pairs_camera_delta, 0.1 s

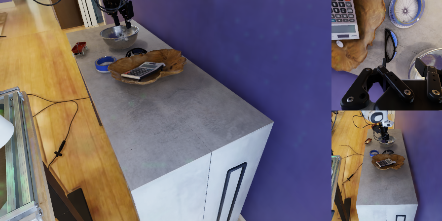R -178 -355 875, 12 71 69, -79 -35 51, 66. Camera 432, -6 -77 -64

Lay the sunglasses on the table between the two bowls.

position x=+1 y=-2 z=+2 rotation rx=+0.2 ry=-0.1 rz=-0.2 grip=-1
